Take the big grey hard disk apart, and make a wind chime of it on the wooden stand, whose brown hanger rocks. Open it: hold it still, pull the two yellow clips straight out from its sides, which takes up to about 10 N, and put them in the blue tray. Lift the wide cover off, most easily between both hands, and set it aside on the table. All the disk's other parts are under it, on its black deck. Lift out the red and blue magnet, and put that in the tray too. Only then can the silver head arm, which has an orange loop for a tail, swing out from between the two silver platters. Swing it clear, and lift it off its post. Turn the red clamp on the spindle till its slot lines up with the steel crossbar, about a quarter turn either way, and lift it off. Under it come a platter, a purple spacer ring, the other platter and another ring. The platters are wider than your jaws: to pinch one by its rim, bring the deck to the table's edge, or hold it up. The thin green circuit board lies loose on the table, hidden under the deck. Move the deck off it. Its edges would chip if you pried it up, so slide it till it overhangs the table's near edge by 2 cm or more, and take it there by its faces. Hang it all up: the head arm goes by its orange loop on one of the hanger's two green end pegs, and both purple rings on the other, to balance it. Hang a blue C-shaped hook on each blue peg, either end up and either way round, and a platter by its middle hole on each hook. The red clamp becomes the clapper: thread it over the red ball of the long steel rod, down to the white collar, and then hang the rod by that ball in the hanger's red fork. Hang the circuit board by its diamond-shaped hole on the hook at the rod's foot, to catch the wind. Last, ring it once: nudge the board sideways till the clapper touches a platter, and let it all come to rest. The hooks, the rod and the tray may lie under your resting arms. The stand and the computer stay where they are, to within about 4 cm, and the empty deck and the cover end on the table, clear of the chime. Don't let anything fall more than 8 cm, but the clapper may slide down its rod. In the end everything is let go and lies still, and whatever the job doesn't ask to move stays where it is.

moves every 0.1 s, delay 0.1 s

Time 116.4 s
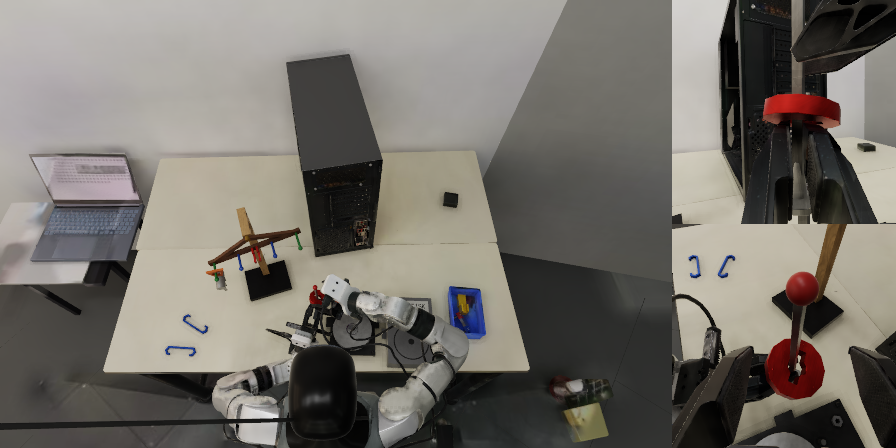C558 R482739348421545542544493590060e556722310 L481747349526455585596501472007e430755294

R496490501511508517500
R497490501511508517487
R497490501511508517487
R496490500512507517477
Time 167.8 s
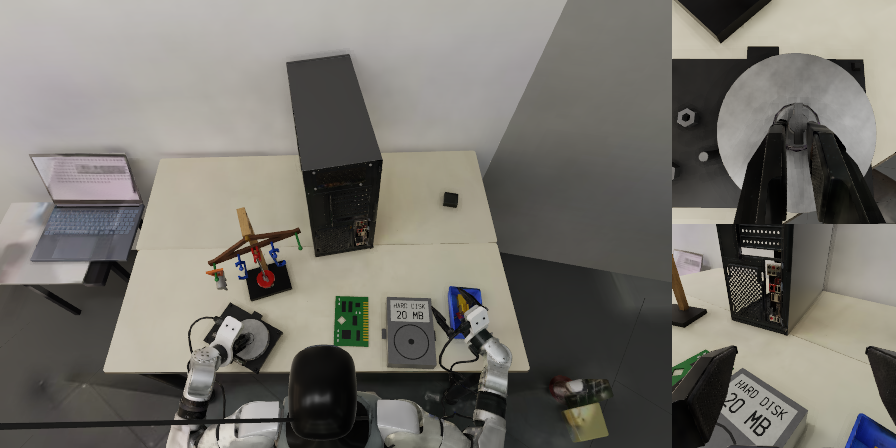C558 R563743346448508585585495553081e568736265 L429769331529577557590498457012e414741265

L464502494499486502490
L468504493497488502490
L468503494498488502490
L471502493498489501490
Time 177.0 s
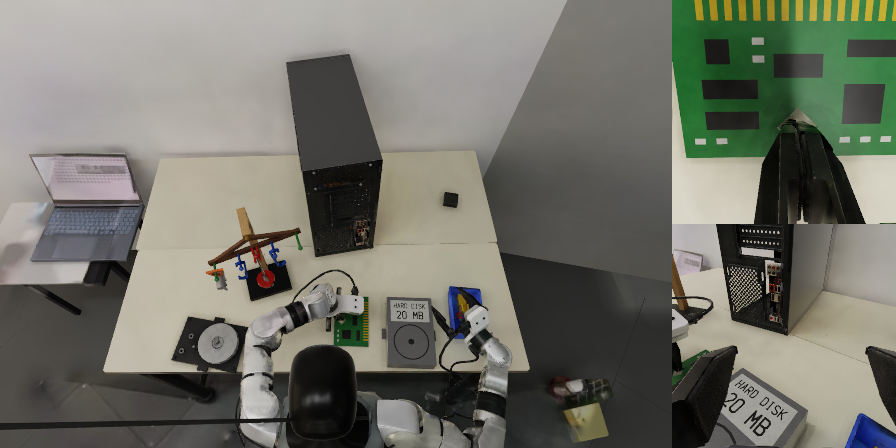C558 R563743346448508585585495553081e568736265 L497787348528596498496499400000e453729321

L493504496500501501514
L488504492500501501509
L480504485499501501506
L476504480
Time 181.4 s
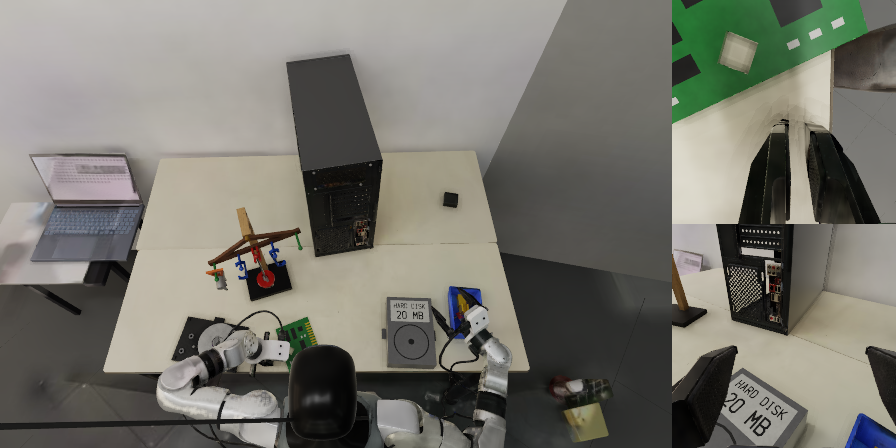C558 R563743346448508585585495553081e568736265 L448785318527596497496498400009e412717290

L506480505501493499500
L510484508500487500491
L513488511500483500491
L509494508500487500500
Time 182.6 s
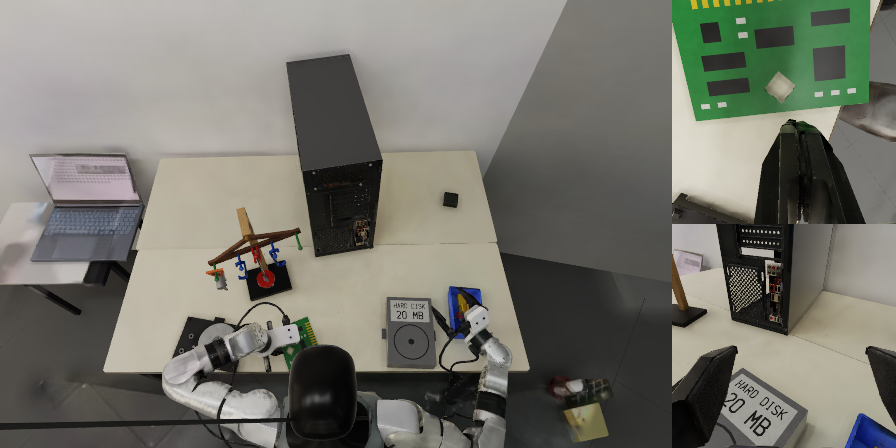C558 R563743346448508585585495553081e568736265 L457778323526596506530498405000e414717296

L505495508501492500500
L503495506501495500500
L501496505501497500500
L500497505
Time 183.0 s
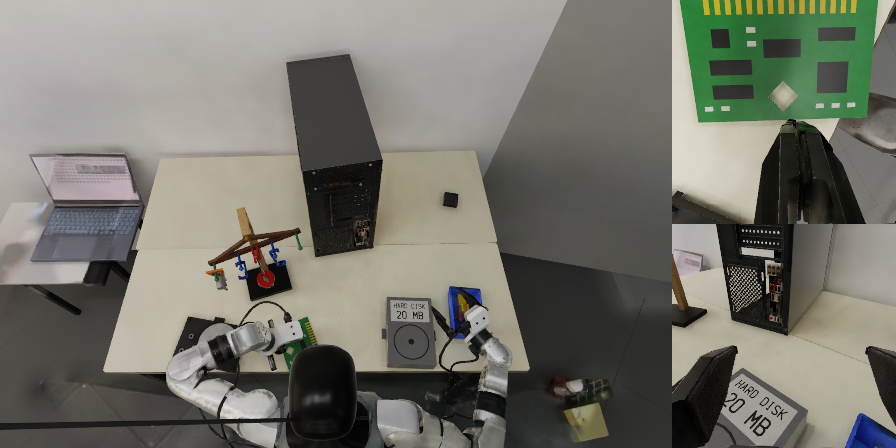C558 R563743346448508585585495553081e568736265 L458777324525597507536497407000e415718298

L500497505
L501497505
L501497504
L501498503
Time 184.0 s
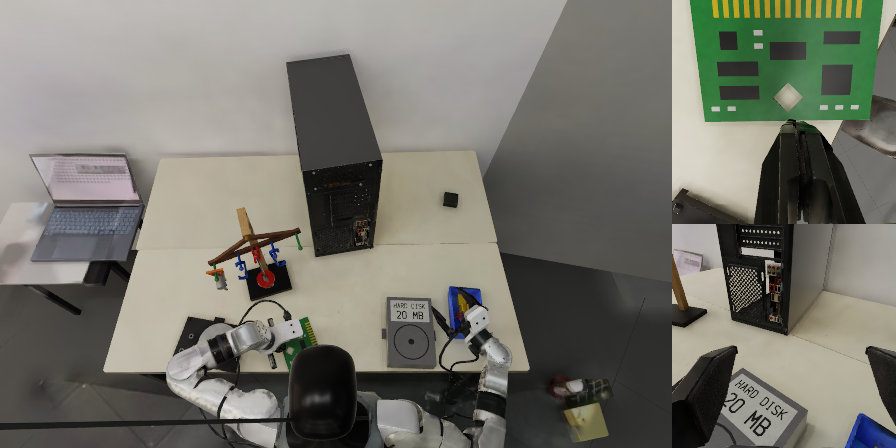C558 R563743346448508585585495553081e568736265 L458777325526596508537498407000e416719299

L504525506
L502525506501499501500
L500520504
L499516501
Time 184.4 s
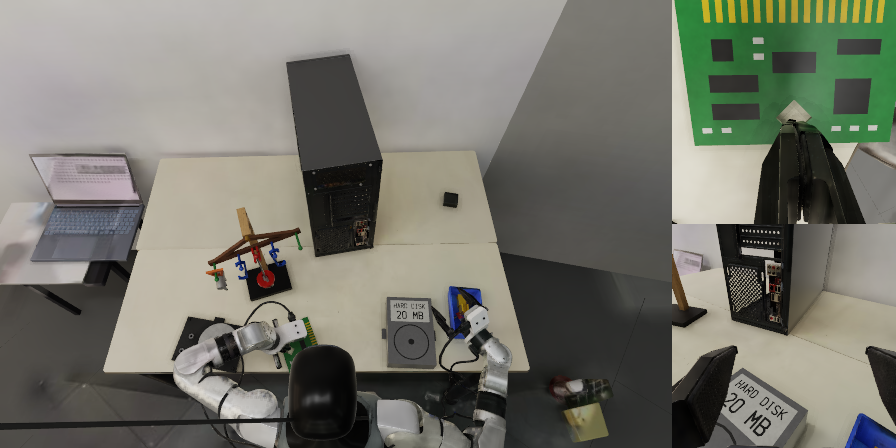C558 R563743346448508585585495553081e568736265 L460785327525596509538498407000e417723301

L499513500
L500512499
L500508499
L499504499
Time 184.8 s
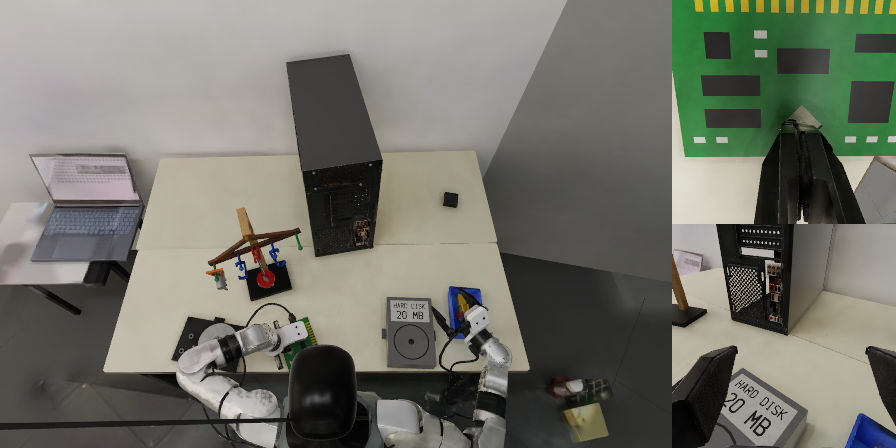C558 R563743346448508585585495553081e568736265 L460788327525596510538499407000e417725301

L496504495500502500514
L493504492500503500509
L489504489499506501506
L488504486498510502500
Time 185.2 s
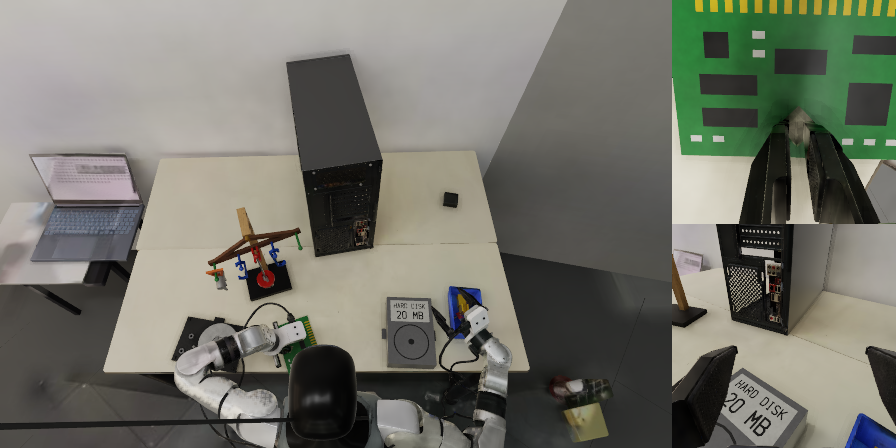C558 R563743346448508585585495553081e568736265 L458788327526596511536501407009e416724299

L488504485498512502500
L488504485498513501500
L489504485498513501500
L489504485498513501500
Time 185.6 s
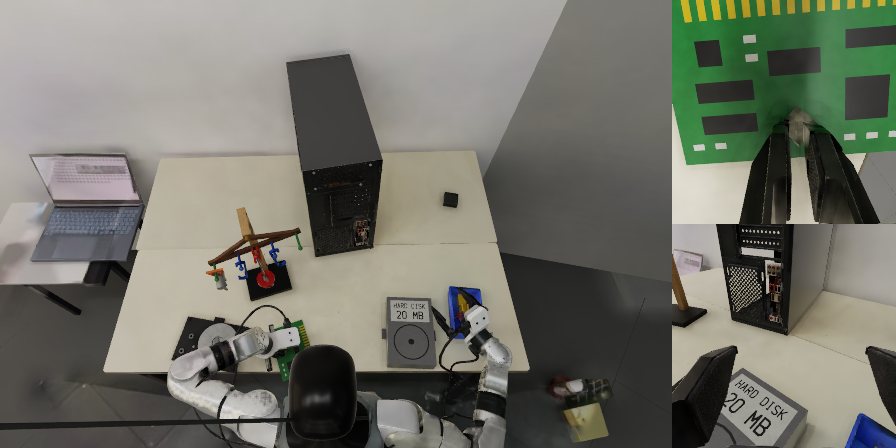C558 R563743346448508585585495553081e568736265 L454788325527596508525501403009e414722296

L489504484498513501500
L489504484498513501500
L492504487498509501500
L493504488498508500500
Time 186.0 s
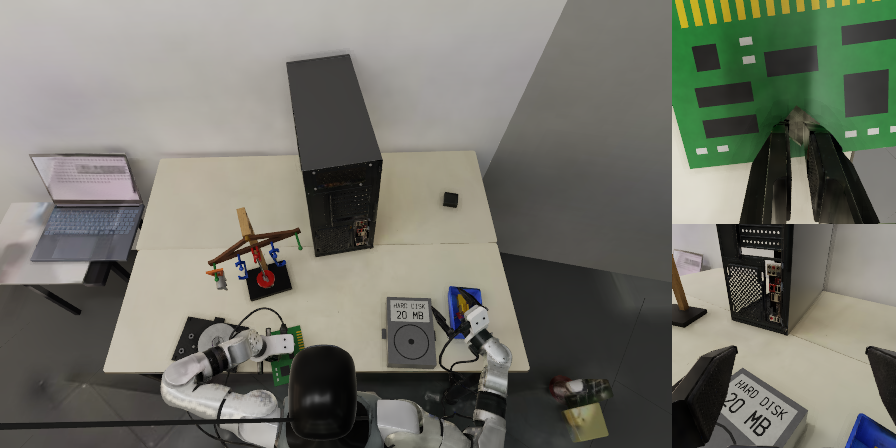C558 R563743346448508585585495553081e568736265 L451788322527596505509502400008e413719293

L493504488498507500500
L492504488497507501500
L493504490497505501500
L495501491498503501500
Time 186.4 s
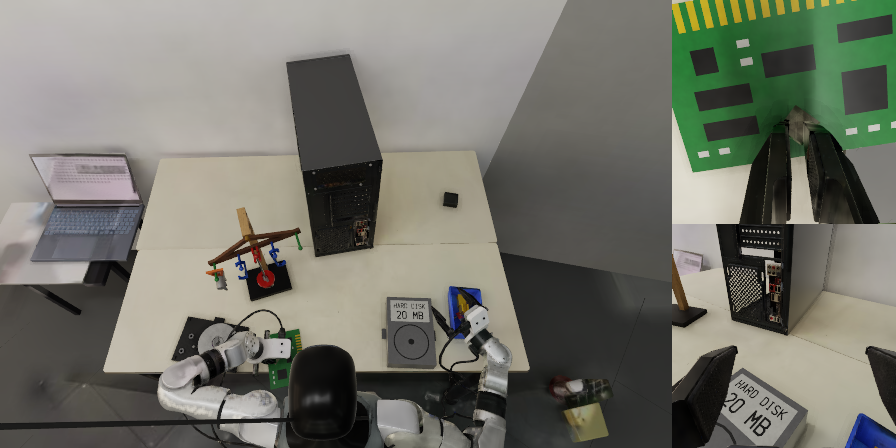C558 R563743346448508585585495553081e568736265 L449788320528596502501502400008e412718291

L496498492
L497498493
L500500495
L500500496
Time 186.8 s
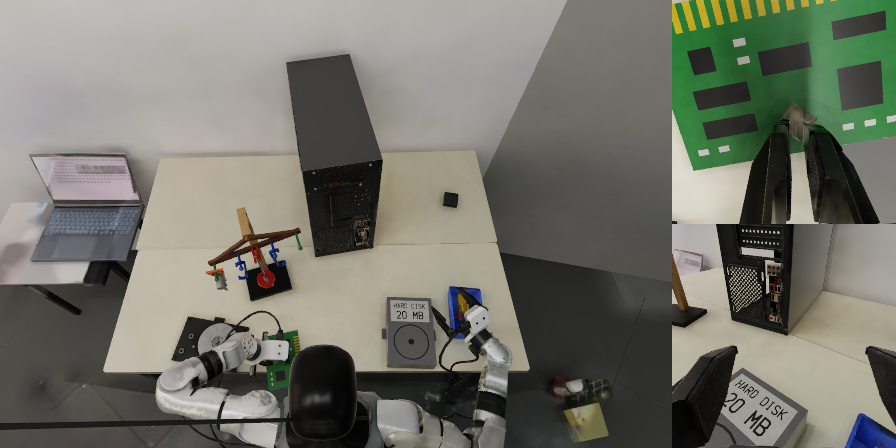C558 R563743346448508585585495553081e568736265 L448787319528596501501501400008e412717290

L501501497
L501501497
L501501497
L500501497
L500501498
hold
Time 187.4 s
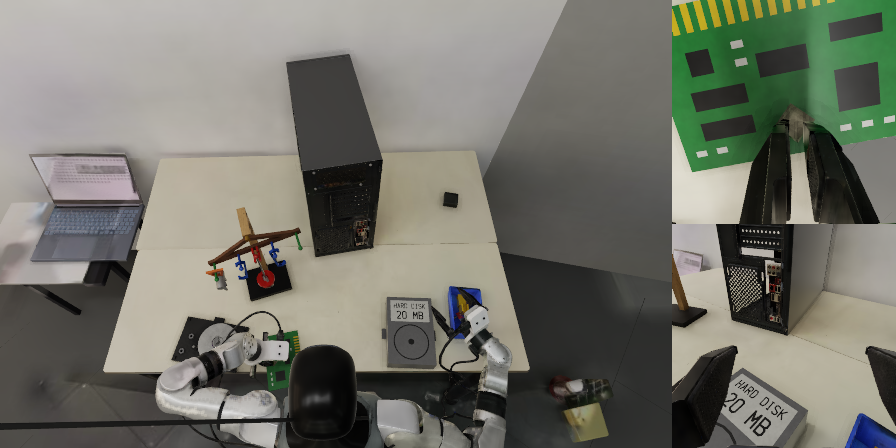C558 R563743346448508585585495553081e568736265 L448787318528596501500501400008e412716289

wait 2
L500492499
L500483499
L498482499505500500500
L497486498510500499500
L496494495516501499500
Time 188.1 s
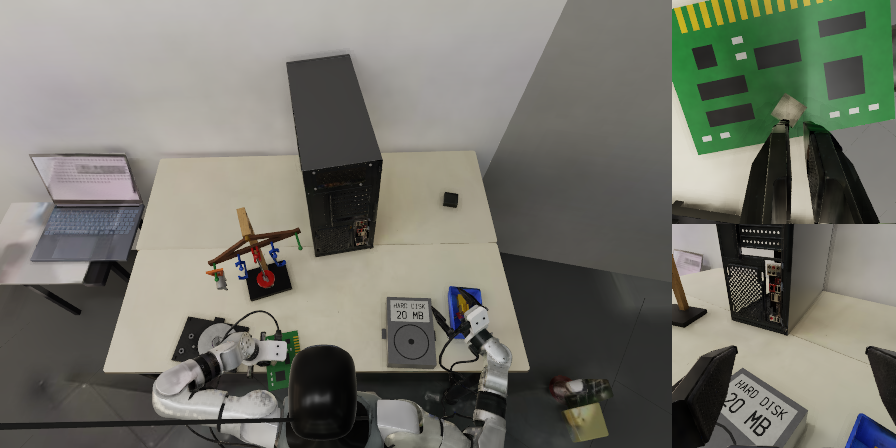C558 R563743346448508585585495553081e568736265 L446783317526596505501504400008e411713286

L495500495520502499500
L494503494521503500500
L493502495522503500500
L491501495522502500500
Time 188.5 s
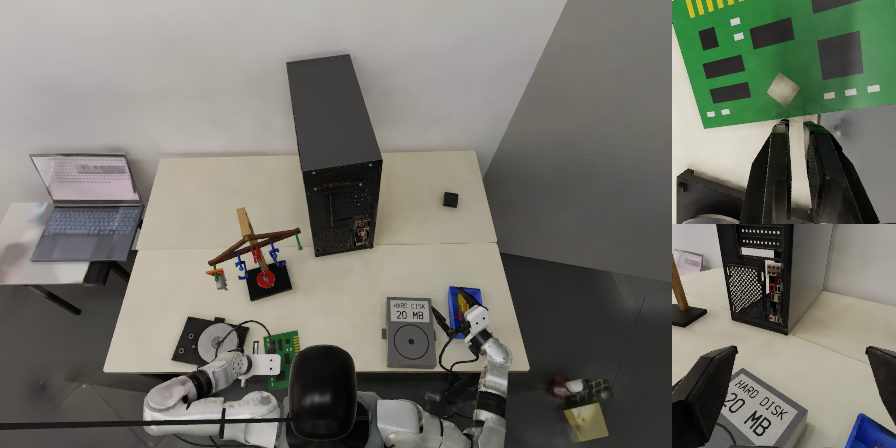C558 R563743346448508585585495553081e568736265 L443783315526593525500526403008e411708279

L489501494522502499500
L487500494522501499500
L483499494522500500500
L479498493522500501500
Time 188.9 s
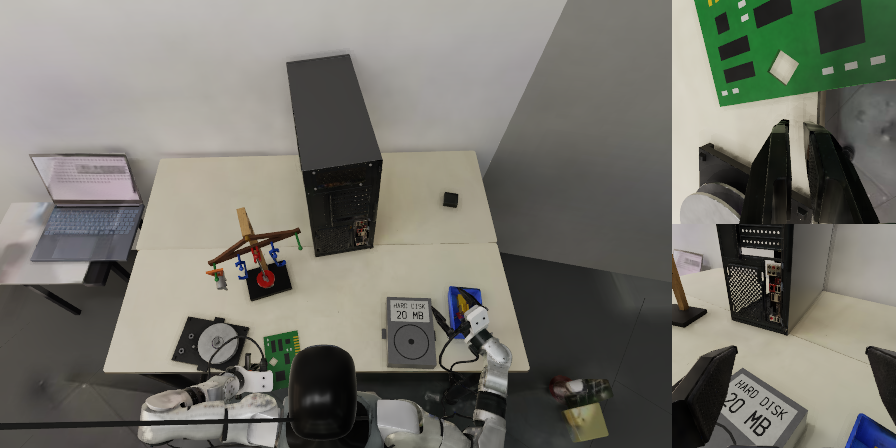C558 R563743346448508585585495553081e568736265 L438783314526581552499554416008e412705275

L477498492521499502500
L473497490521499502500
L471496489521498502500
L466495488520498503500
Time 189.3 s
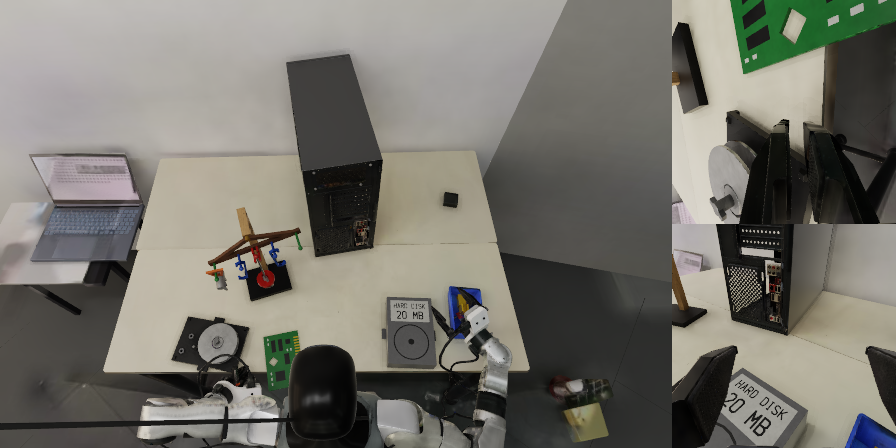C558 R563743346448508585585495553081e568736265 L431781312525566571499573432008e412706275

L462494487520497504500
L461493486517497504500
L463493486514497505500
L468494486510498504500
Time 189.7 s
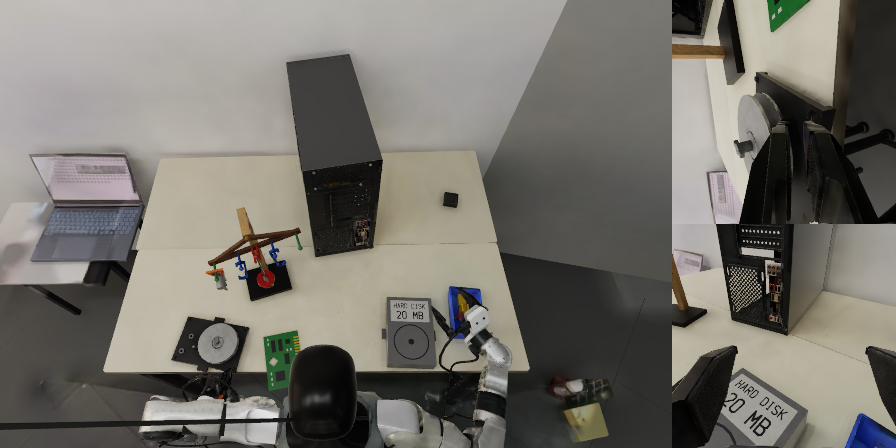C558 R563743346448508585585495553081e568736265 L419778310522544587499589455008e410712276

L474496488507498504500
L477498491505498503500
L479499493503497503500
L481500494502497503500
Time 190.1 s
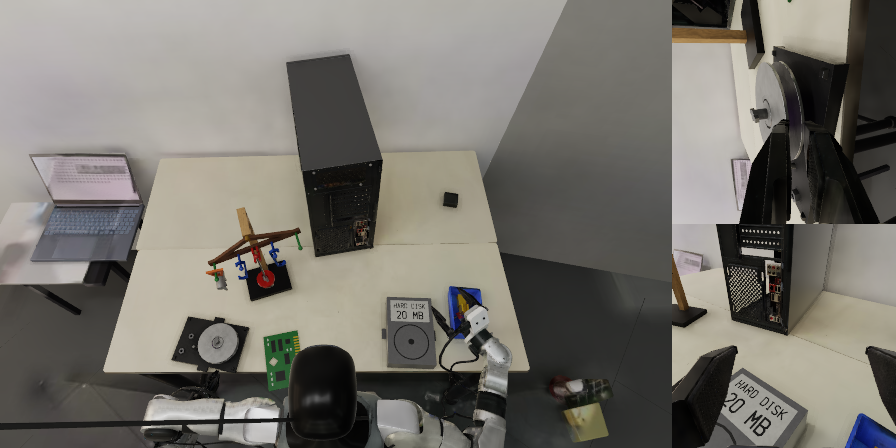C558 R563743346448508585585495553081e568736265 L413777309521535591498594465008e410715276

L483501494501497503500
L484501494501497503500
L484501494500497503500
L485501494500498503500
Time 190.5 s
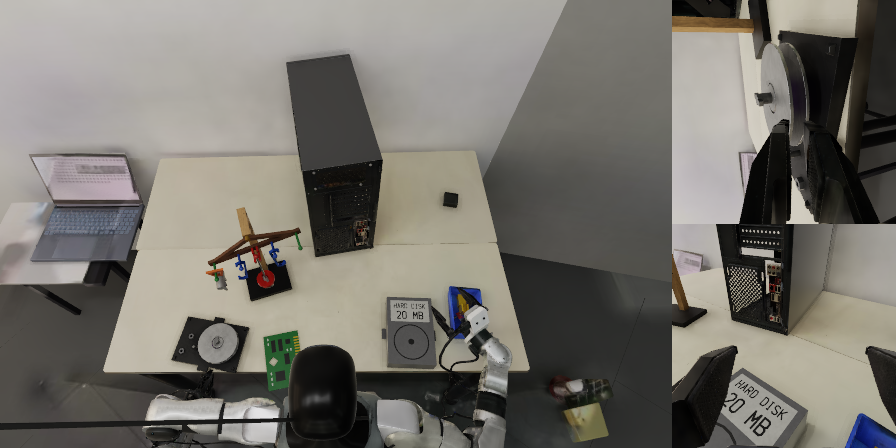C558 R563743346448508585585495553081e568736265 L409776310519531593497595469008e409717277

L486501494500498503500
L489501493499498503500
L492501493498498502500
L493501493498498502500
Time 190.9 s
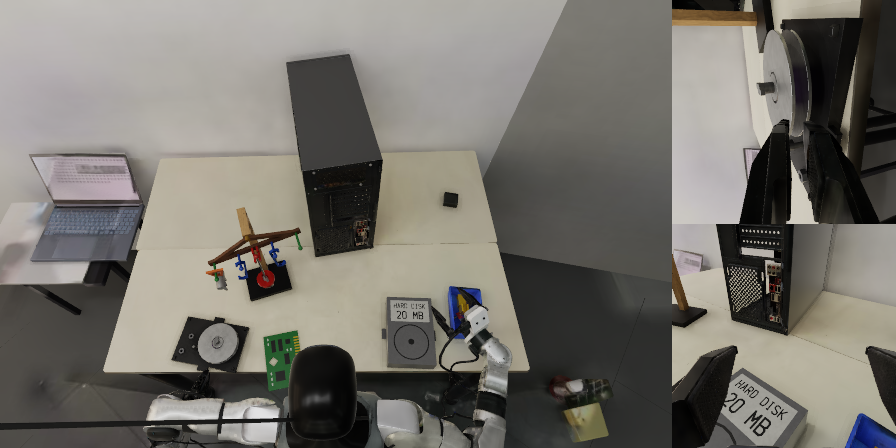C558 R563743346448508585585495553081e568736265 L408776310519529594496596471008e409719277

L493501493498498502500
L494502493497498502500
L494502493497499502500
L495501495498499502500
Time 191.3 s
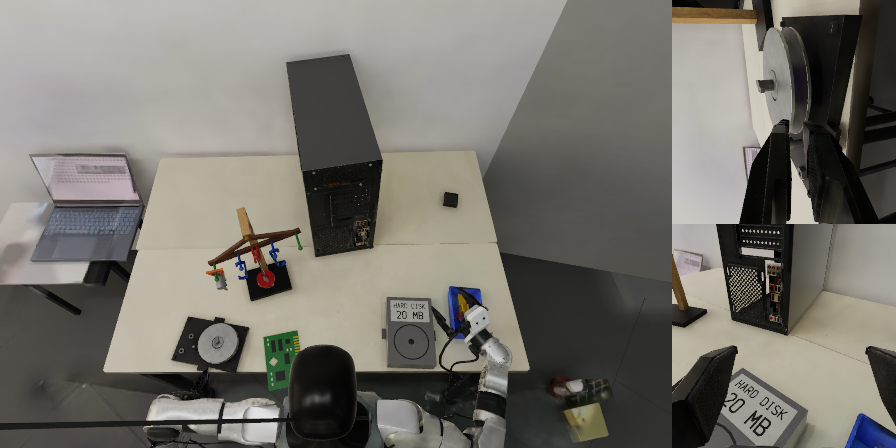C558 R563743346448508585585495553081e568736265 L407776309518530594496595470008e409719277

L496501497
L498500498
hold
hold
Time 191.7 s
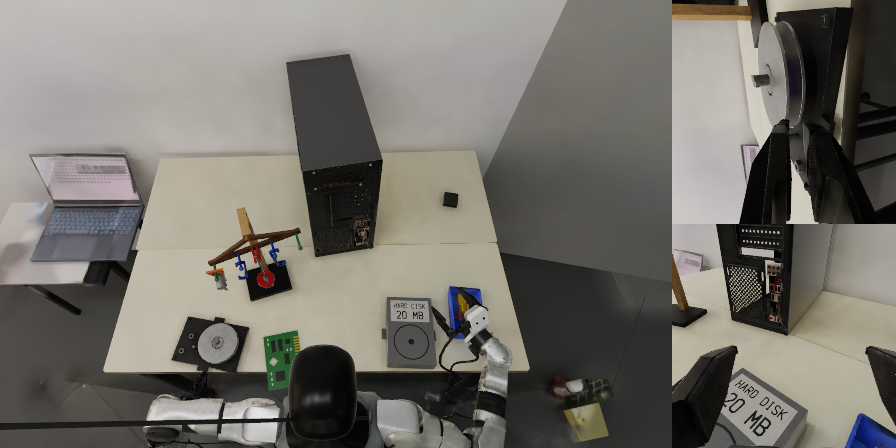C558 R563743346448508585585495553081e568736265 L406777308517532593495595469008e409718277

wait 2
L501501506
L503502511501500501500
L504503515502499501500
L505503517503499501500
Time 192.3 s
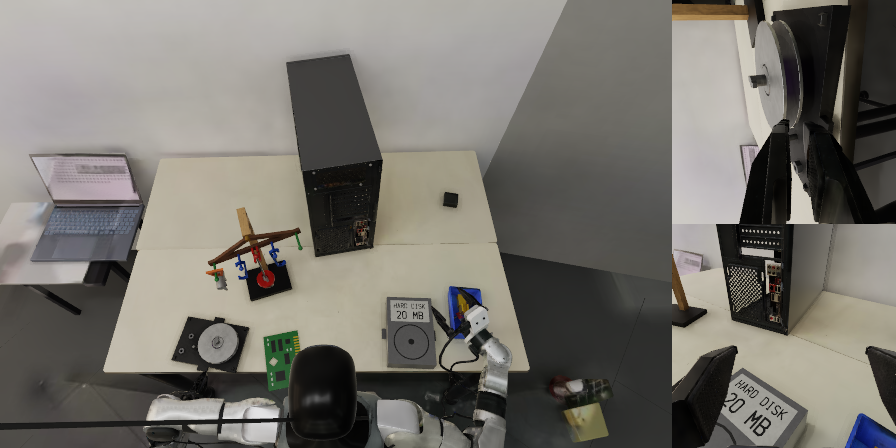C558 R563743346448508585585495553081e568736265 L406777310516532593494595469008e409719277

L504502512
L503501507
L503500508
L504500512
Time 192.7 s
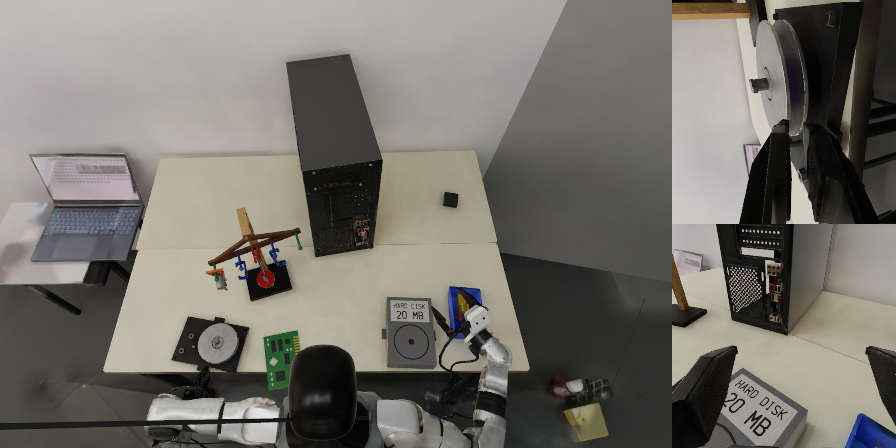C558 R563743346448508585585495553081e568736265 L407778312515531594493595469008e409719278

L504500515
L503499516
L503498512507500498500
L503497509513501497500
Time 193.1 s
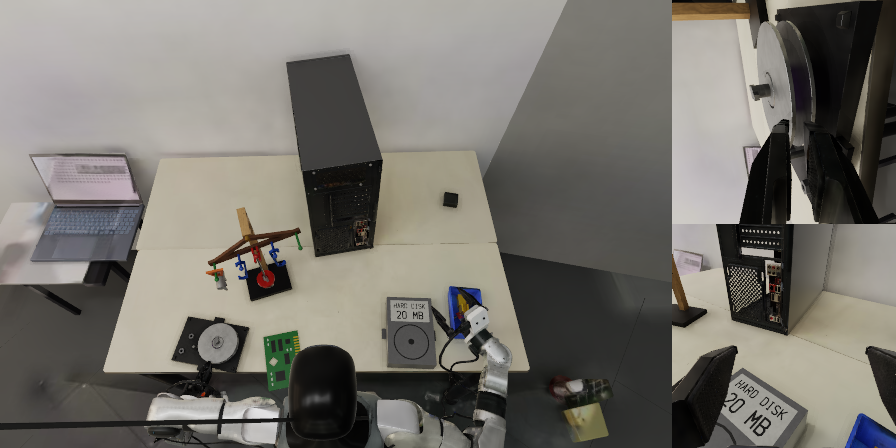C558 R563743346448508585585495553081e568736265 L408778316515530594494596471008e409720278

L501496507517501497500
L499495506518500498500
L499494506518500497500e502523487
L499493508519500497500
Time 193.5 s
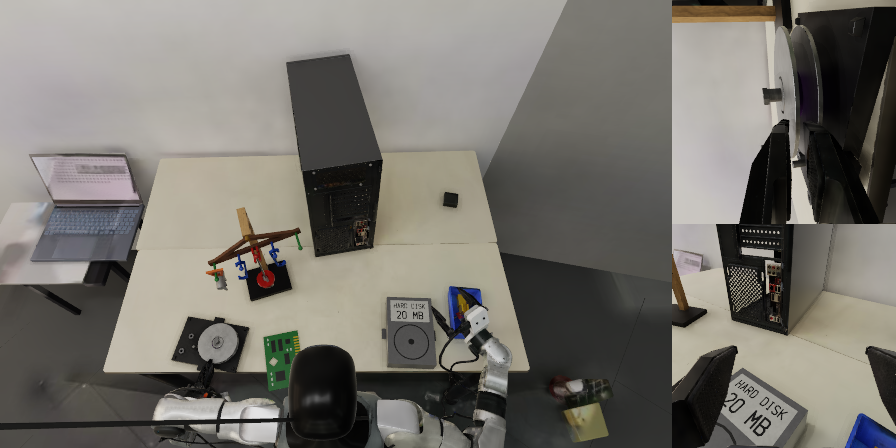C558 R563743346448508585585495553081e568736265 L408779316515512598498599488008e410727277

L501491512515502499492
L501489513511502500492
L501493509505501500500
L502496505
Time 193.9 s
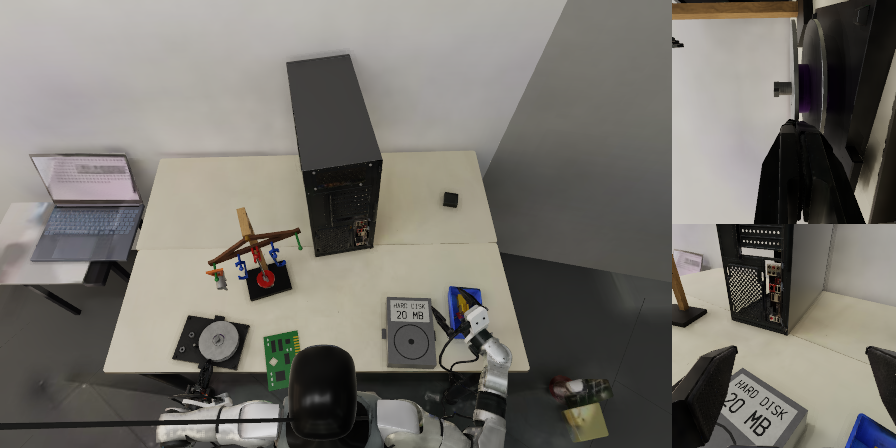C558 R563743346448508585585495553081e568736265 L407777318516500599499600500000e410732273

L503498503
L503499503
L502495503
L502491502
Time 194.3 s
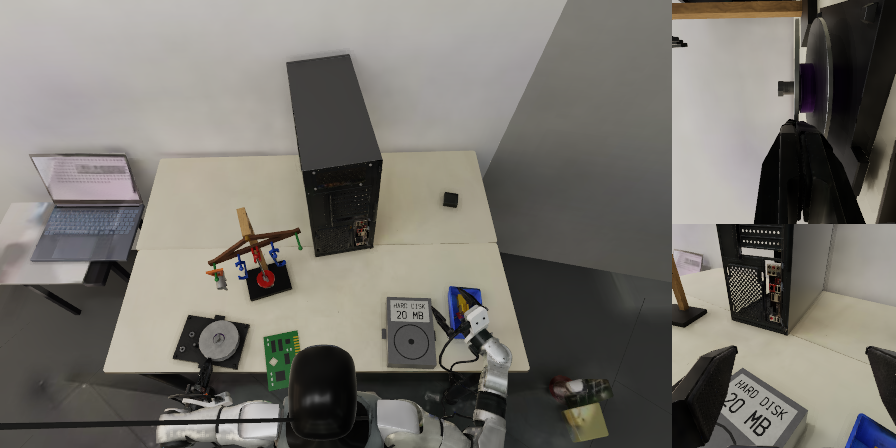C558 R563743346448508585585495553081e568736265 L407777318516500599499600501000e410731273

L501487501
L500487500
L500488500
L500488500e499488494
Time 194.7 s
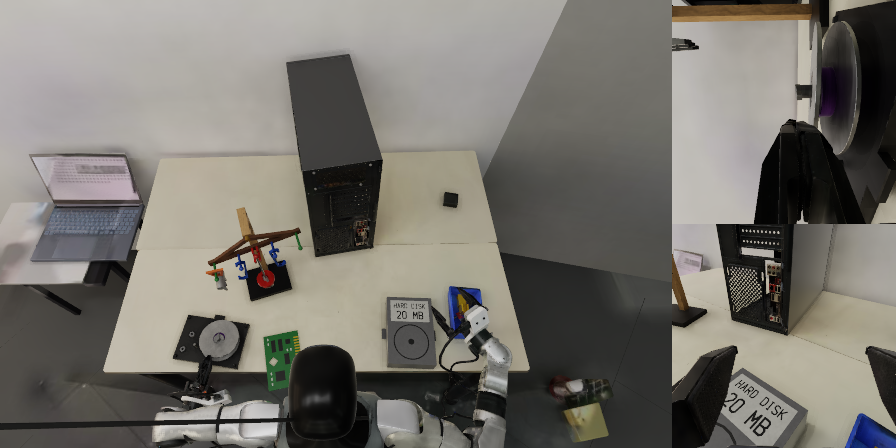C558 R563743346448508585585495553081e568736265 L408772319517499599499600501000e410728273

L500492500e499492493
L501494502
L502495505
L501498502
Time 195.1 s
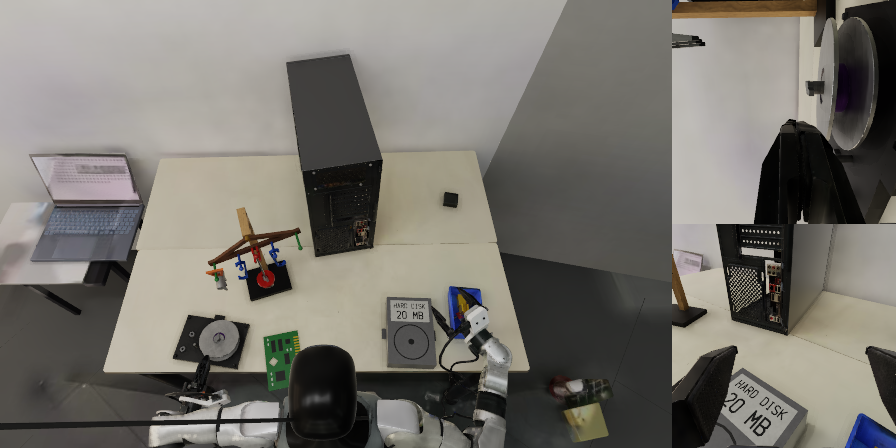C558 R563743346448508585585495553081e568736265 L408770319516499599499600501000e409725272

hold
hold
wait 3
L500502498492500501514
L500504495484500502509
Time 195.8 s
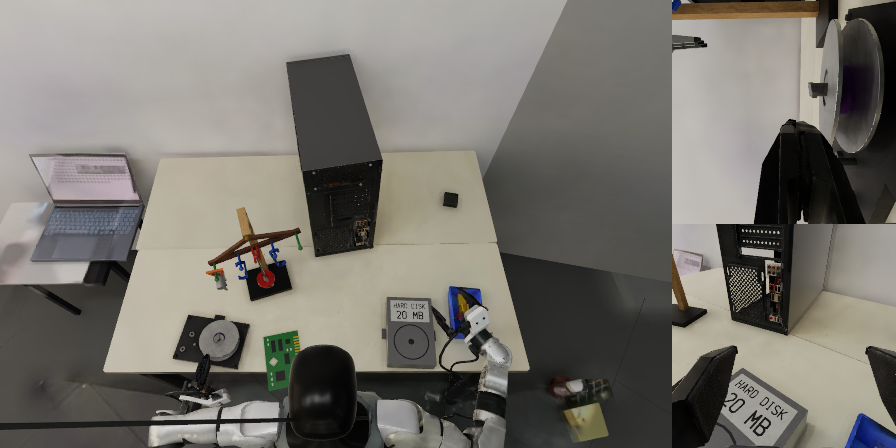C558 R563743346448508585585495553081e568736265 L408770319517501599499600499003e409723272

L500507493480499502511
L501510493480498501500
L501515495488498500500
L500519497494498499500
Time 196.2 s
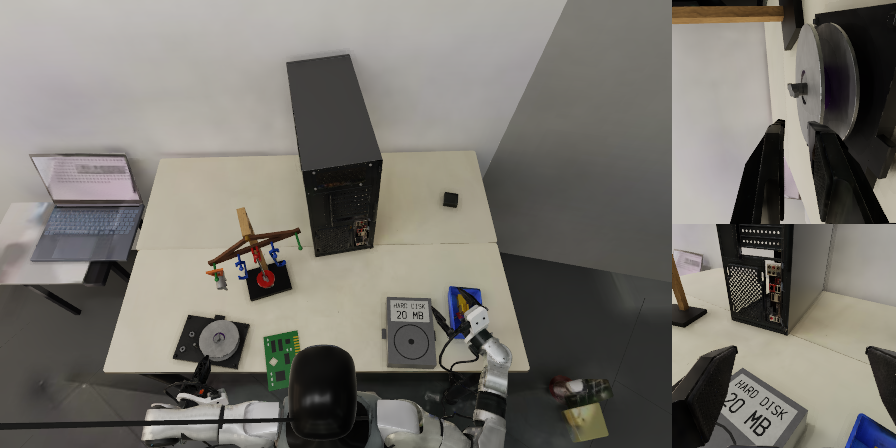C558 R563743346448508585585495553081e568736265 L408772317517523596495597477014e409717274

L499515504
L499507510
L501502513502500500500
L501501514504500499500
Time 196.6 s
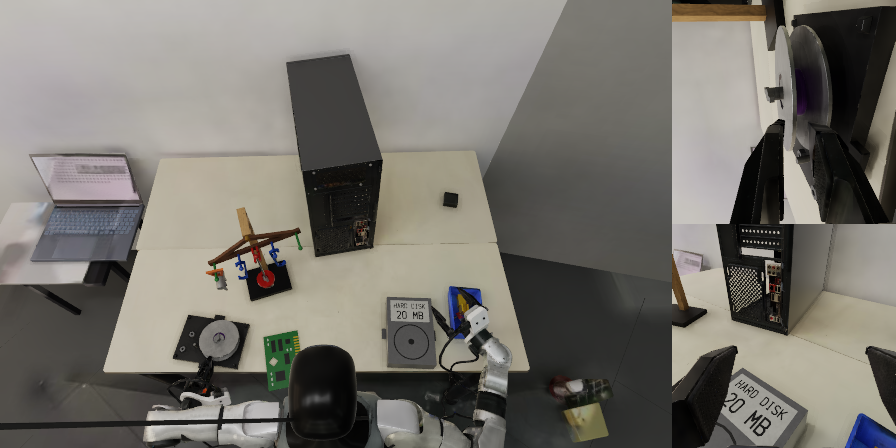C558 R563743346448508585585495553081e568736265 L409776319516525596496597476014e409720273

L500501511510499499496
L500500508516500498500
L500500504513500499487
L498498503507500500489
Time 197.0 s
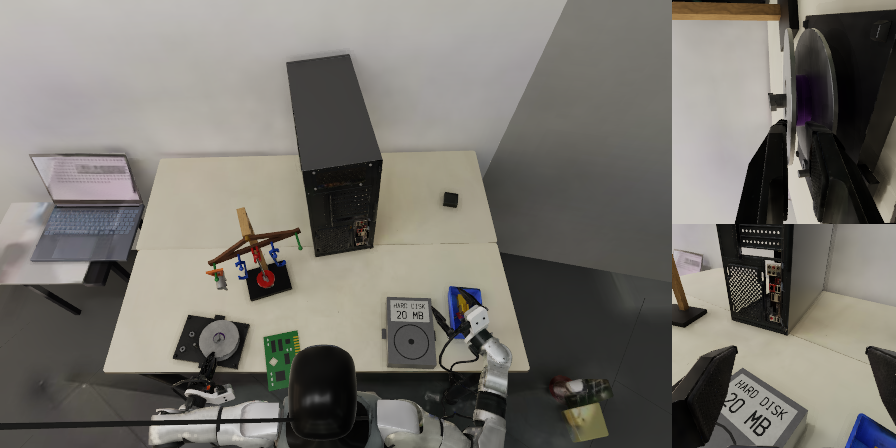C558 R563743346448508585585495553081e568736265 L409777322516510598499599490004e409725273

L498498502
hold
hold
hold
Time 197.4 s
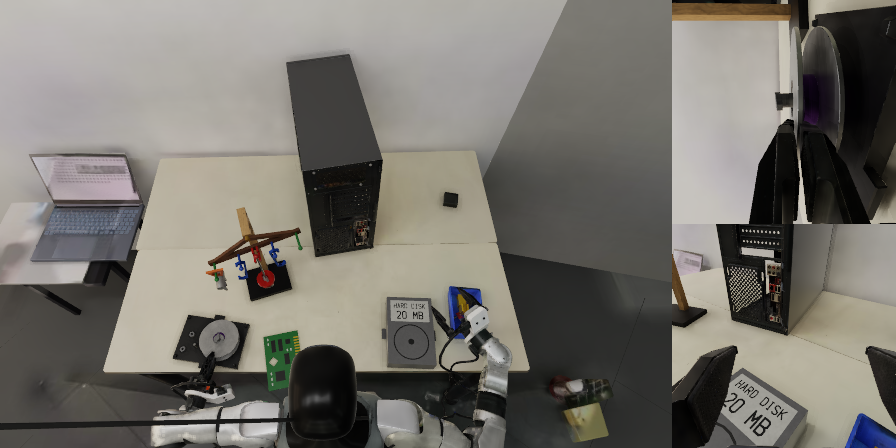C558 R563743346448508585585495553081e568736265 L409776322516509598499600491003e409727272

L499501498506500500498
L500500495512500499498
L499495495510501500498e503513489
L499488497505501500498e500498490
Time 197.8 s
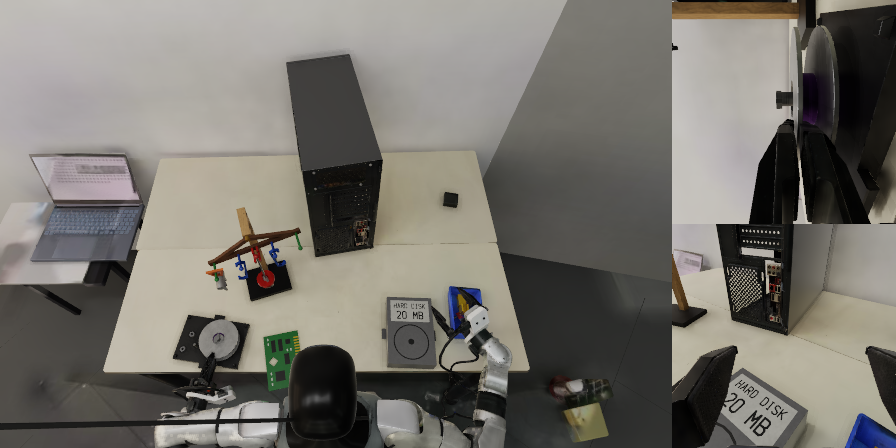C558 R563743346448508585585495553081e568736265 L409777321516501599500600499003e410730271

L499481501504501500498
L502481504503501499498
L503487502
L501493501
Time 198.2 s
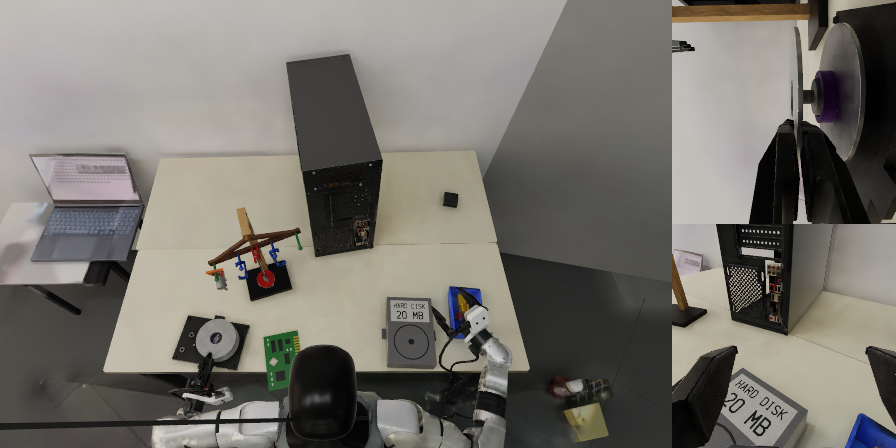C558 R563743346448508585585495553081e568736265 L409772321517500598499600500003e410728270

L500496501
L499497500
L499497500
L499497500
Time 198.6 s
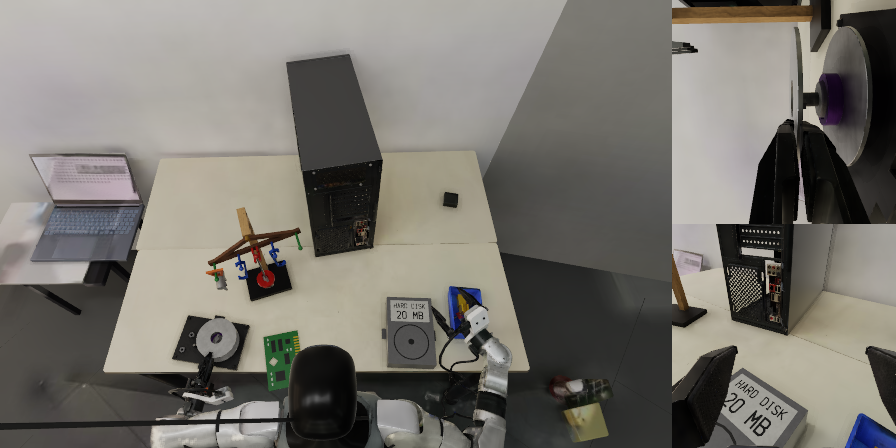C558 R563743346448508585585495553081e568736265 L409772321517499599499600501003e410727270

L500498500
hold
hold
hold
